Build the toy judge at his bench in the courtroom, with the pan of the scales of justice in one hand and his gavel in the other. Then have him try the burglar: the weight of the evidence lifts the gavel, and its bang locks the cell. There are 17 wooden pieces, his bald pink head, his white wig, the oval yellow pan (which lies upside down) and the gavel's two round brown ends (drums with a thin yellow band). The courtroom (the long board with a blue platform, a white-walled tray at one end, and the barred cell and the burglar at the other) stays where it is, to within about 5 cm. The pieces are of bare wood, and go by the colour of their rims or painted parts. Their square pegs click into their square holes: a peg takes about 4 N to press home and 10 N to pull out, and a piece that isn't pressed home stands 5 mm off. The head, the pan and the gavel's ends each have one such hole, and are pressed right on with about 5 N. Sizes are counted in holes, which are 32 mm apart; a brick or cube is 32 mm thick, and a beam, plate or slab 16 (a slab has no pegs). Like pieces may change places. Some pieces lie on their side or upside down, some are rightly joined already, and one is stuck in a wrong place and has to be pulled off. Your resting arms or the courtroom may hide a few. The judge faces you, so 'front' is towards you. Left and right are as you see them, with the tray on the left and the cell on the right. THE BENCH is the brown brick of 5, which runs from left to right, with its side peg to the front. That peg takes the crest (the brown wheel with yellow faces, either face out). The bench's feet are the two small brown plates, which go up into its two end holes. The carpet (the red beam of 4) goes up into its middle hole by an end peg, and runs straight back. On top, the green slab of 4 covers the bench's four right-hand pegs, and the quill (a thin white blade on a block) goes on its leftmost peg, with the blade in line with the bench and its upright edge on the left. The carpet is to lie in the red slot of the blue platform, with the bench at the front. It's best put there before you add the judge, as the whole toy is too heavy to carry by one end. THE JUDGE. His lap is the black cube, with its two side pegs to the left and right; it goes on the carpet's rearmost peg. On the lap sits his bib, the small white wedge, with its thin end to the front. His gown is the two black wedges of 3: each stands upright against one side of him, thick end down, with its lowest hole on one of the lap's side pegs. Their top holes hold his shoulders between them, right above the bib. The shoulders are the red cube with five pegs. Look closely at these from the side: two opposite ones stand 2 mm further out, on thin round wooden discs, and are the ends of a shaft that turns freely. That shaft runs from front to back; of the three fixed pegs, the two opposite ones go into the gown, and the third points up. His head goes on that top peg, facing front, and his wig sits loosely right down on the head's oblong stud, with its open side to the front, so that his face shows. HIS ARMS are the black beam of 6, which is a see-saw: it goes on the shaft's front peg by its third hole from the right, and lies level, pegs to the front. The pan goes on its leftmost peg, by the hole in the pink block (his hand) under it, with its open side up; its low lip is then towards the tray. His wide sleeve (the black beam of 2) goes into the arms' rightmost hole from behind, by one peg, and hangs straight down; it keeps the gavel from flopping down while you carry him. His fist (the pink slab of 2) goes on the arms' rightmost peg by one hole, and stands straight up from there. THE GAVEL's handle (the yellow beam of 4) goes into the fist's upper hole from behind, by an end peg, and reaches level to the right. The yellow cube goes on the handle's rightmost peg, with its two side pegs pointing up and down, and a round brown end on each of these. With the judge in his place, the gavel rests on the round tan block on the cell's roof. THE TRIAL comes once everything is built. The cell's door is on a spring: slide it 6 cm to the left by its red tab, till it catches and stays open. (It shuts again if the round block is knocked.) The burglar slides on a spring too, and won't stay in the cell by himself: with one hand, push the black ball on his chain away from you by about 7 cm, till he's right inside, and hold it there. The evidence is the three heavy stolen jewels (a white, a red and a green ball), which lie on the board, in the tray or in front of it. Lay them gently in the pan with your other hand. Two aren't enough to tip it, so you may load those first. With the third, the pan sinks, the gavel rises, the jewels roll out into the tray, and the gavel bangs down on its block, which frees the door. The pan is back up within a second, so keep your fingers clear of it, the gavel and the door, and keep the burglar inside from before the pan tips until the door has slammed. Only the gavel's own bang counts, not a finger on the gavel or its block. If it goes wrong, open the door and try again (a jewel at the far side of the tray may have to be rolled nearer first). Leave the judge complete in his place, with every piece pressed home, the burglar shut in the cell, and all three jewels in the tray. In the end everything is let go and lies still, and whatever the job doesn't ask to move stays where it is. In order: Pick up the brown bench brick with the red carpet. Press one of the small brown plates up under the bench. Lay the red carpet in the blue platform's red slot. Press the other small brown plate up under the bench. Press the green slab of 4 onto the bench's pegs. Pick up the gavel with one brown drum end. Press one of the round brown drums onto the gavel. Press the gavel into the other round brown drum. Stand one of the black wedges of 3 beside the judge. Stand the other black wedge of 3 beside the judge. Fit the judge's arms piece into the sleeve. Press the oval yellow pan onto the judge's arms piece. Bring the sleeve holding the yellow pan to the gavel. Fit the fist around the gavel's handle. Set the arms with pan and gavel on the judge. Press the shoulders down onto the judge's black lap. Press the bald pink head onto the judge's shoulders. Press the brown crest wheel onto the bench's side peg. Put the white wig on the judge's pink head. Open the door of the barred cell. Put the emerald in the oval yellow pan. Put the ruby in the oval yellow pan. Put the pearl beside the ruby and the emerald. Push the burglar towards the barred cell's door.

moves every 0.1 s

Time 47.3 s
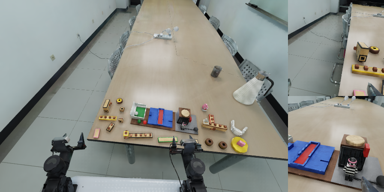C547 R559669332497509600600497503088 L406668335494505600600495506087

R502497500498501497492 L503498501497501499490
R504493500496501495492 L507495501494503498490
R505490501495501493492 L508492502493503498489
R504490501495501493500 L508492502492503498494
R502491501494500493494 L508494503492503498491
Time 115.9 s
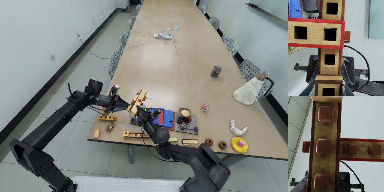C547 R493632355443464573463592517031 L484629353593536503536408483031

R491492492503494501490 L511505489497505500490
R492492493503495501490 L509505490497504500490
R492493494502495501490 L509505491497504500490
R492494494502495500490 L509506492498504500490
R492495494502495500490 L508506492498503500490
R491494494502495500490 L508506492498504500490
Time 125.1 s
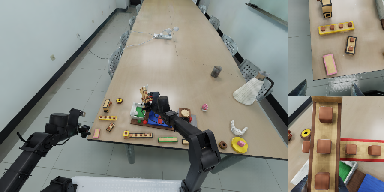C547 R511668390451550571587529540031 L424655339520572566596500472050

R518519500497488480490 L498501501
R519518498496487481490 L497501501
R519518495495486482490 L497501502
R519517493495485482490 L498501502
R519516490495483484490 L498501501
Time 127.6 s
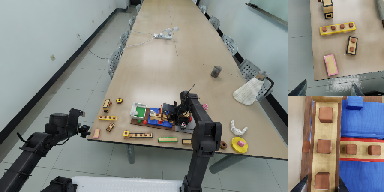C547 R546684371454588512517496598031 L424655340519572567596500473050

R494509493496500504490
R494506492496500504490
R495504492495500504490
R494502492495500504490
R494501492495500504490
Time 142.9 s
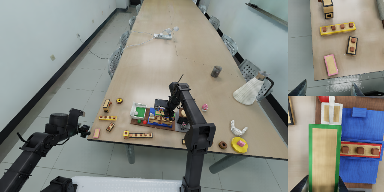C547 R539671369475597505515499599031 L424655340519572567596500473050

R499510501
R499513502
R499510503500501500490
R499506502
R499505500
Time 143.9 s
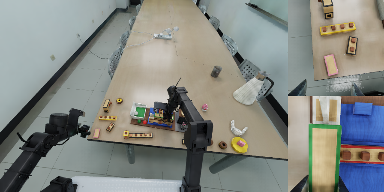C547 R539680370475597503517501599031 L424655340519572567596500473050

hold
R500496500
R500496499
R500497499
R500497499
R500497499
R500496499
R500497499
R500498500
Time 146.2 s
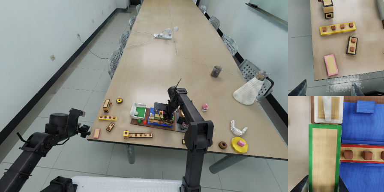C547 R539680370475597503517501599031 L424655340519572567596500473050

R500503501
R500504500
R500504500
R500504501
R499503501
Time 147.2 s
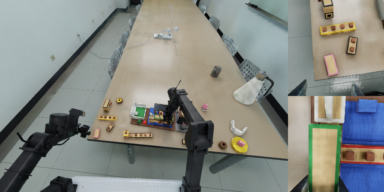C547 R539682369475597504517500599031 L424655340519572567596500473050

R501503502
R499503504
R497503502
R496504499
R497504496
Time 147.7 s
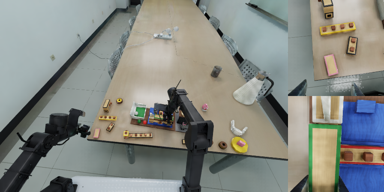C547 R539682370475597504517500599031 L424655340519572567596500473050

R500504496
R502504497
R504504499
R502504500
R500504501
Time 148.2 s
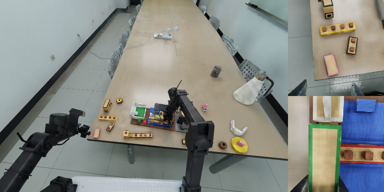C547 R539682370475597505517499598031 L424655340519572567596500473050

R498504501
R497504500
R499509497498500498490
R502515496497500497490
R504519494495500496490
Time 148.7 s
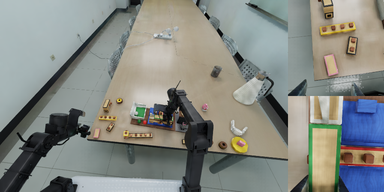C547 R539683370475597505517499599031 L424655340519572567596500473050

R506520492494500496490
R508523490492500495490
R509526488491500494490
R509526488491500494490
R510528488491500493490
R511530487490500492490
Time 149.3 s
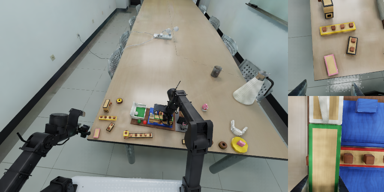C547 R539684370475597504517500599031 L424655340519572567596500473050

R512531486490500492490
R513531485490500492490
R513529486490500491490
R513529486490500491490
R514529486490500491490
R514528487491500491490
R514528487491500491490
R513529487491500491490
R513529487491500491490
R513528486490500491490
R513528486490500491490
R513529486490500491490
R513529487491500491490
R513528487491500491490
R513528487491500491490
R513528486490500491490
R509520490493500494490
R505511494496500497490
R502507496498500499490
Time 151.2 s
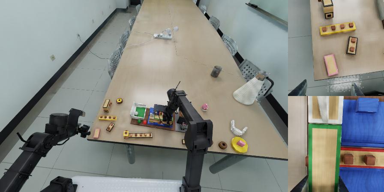C547 R539685370475597505517500599031 L424655340519572567596500473050

R500504497498500500490
R500505496
R501506495
R503511493496500498490
R505517490494500497490
R507522487492500495490
R509527485490500494490
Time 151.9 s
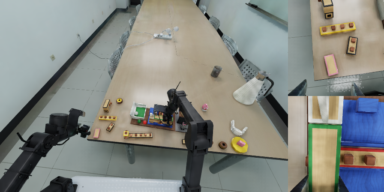C547 R539685370475597505517499599031 L424655340519572567596500473050

R511531483488500493490
R513536481487500491490
R515538480486500490490
R516541478486500489490
R517541477485500488490
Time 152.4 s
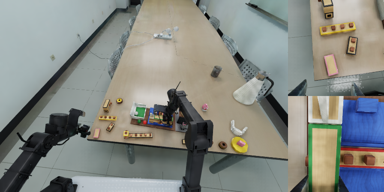C547 R539685370475597505517499599031 L424655340519572567596500473050

R518540477485500488490
R519539477485500487490
R519539478486500487490
R520540479486500487490
R518540478486500488490
R517540477485500488490
R518539477485500488490
R519539477485500487490
R519539478486500487490
R520540479486500487490
R519540478486500487490
R518539478485500487490
R519539478486500487490
R518539478486500488490
R518539478486500488490
R519539478486500487490
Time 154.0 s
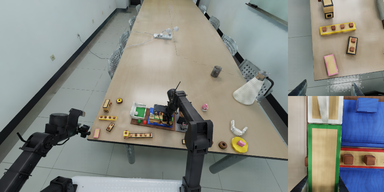C547 R539685370475597505517499599031 L424655340519572567596500473050

R518539478486500487490
R519539478486500487490
R519539478486500487490
R518539478486500487490
R513527484490500491490
R507515490494500495490
R504511494496500498490
R500505497498500500490
R501508495
R501509494496500500490
R501509494496500500514 L508501503496499499506
R501509494496500500512 L515502506492498497506
R500509494496500500509 L525503508488496496505
R499506498 L531505509485494495500
R499503499 L521504505490495497500
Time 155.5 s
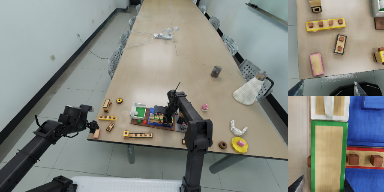C547 R539687369475597502517502598042 L434657343520581555597493475057

R501496499 L521506503491494498500
R503490499 L527506503489493499500
R503486498 L534509505487493499500
R503485498 L532510502488493501500
R503484498 L533511500490493502500
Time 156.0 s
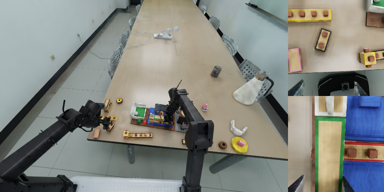C547 R541682369475597502518503598042 L448661346517589542598489485057

R504483499 L533512498490492503500
R502489498 L520508498493494502500
R502488498500500500500 L518509496494494503500
R502483498500501500500 L524510495494494504500
R503478499500502501500 L533515493493494505500
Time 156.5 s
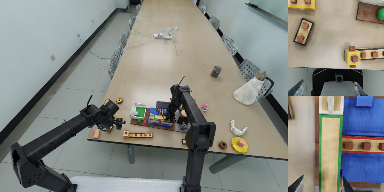C547 R542674369476597502518502598042 L463666345510594533599492493057

R503485498 L519510495496495504500
R498494497497507501500 L517510494497495504500
R494498497496513502500 L521512493497494505500
R492498498496514502500 L524515491496495505500
R491499498496516503500 L515519494497496505500
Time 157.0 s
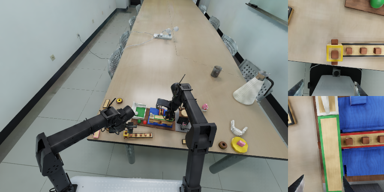C547 R542672368475597502532506595042 L474673342503596527600498498057

R489499498495519504500 L509521499499496504500
R488499498495522504500 L504521503500497502500
R487500498495522504500 L500519505
R487500498495522504500 L499510503
R487501498494522504500 L499503501
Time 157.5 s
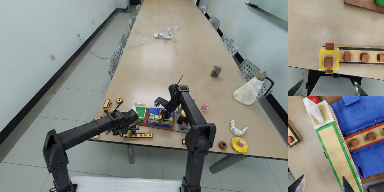C547 R537672366472596502560516579042 L477681343501596526600499501057

R487501498494523504500 L498500500
R488501498494523504500 L497500499
R488501498494522504500 L497500499
R488501498494522504500 L497500499
R487501498494522504500 L498500499
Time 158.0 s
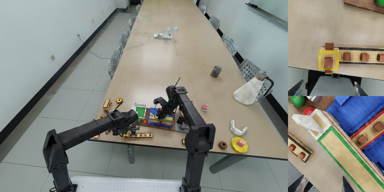C547 R533674364469595502582526552042 L477681343501596526600499501057

R487501498494522504500 L498500499
R488501498494521504500 L498500500
R488501498494520504500 L498499500
R489501498494520504500 L498500500
R489501498494519504500 L497500499
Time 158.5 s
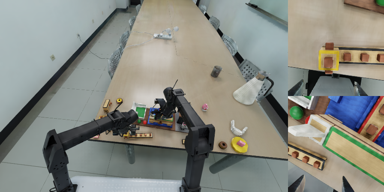C547 R528675362466594502592533521042 L477681343501596526600499501057

R489501497494519504500 L497500500
R489501497494519504500 L498499500
R489501497494519503500 L498499500
R489501498494519503500 L498499500
R489502497493520504500 L498499500
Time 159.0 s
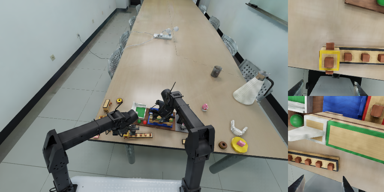C547 R524676360463593502593537490042 L476682343500596526600499501057

R489502497492521504500 L498499500
R489502496492521504500 L498499500
R488502496492521504500 L498499500
R488502496492521504500
R489502496492521503500
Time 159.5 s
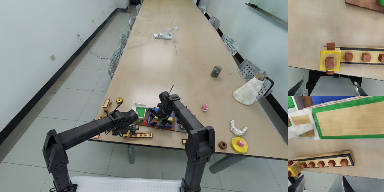C547 R520678357460592501582536456042 L476682343500596526600500502057

R489502496491521503500
R489502496491521504500
R489502495491521504500
R489502495491521503500
R489502495491520503500
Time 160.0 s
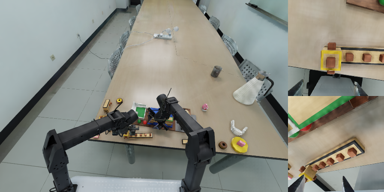C547 R515680354457590501562530428042 L476682343500596526600500502057

R490503495491519503500
R491503495491519503500
R491502496491519503500
R491502496491518503500
R491502495491517503500
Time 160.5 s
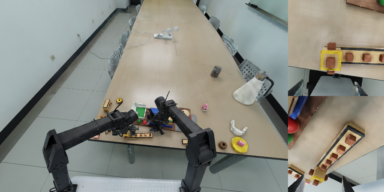C547 R512682351455589500538519410042 L476682343500596526600500502057

R491502495492516503500
R492502495492515503500
R492502496493515502500
R492502496492514502500
R492502496492514502500
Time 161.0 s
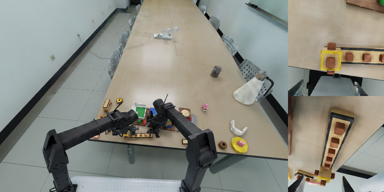C547 R509683348453588499518509402042 L476682343500596526600500502057

R493503495492514502500
R491507496494511502500
R490509498497507502500
R491510500499505501500
R493507501499503501500
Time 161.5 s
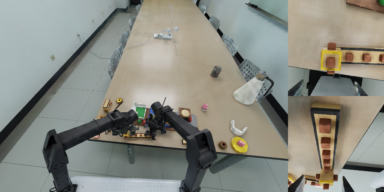C547 R506686346451587499503500400042 L476682343500596526600500502057

R495506502
R495508501
R494509501
R494509501
R495508501
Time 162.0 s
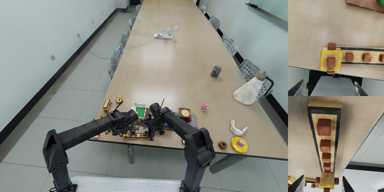C547 R504689346450587499503500400042 L476682343500596526600500502057

R497506501
R498504501
R499503501
R499502500
R499502500
R499502500
R500502500
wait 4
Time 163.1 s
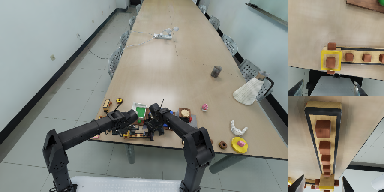C547 R503690346450587499502500400042 L476682343500596526600500502057

R494509501 L500509502
R489516501 L500518505
R491512500 L500515504
R493511501 L501516504
R494511502 L501517503
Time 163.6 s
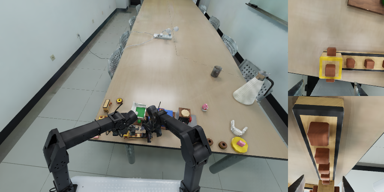C547 R500695346450587498503500400042 L476686344500596527600499503057

R494512501 L501517503
R495510501 L501515503
R495508502 L501513503
R496508501 L500513502
R497507501 L501512501
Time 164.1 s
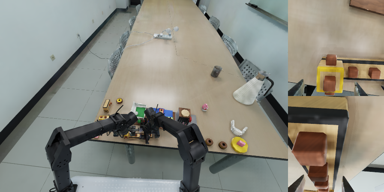C547 R497699346450587498503500400042 L476691346500596527600499503057

R497507501 L501511501
R496507501 L501512501
R498505501 L500509501
R499503501 L500508500
R500502501 L501506500
